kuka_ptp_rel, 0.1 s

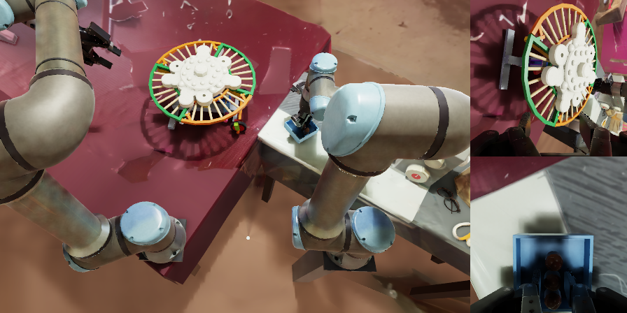R joints 87 -81 126 -135 -90 144, 444 -189 43, -1 0 -100, 55 -83 0, 30. L joints 112 -81 83 -72 -131 206, 460 439 351, 0 -71 -71, 7 -71 70, 60. Camera -198 44 975, 47 3 -88, 3 -100 -1

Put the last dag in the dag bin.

R: PTP_REL {A1 0.00, A2 -0.66, A3 -0.46, A4 1.12, A5 0.00, A6 0.00}
R: GRIP(30.1)
L: GRIP(60.8)
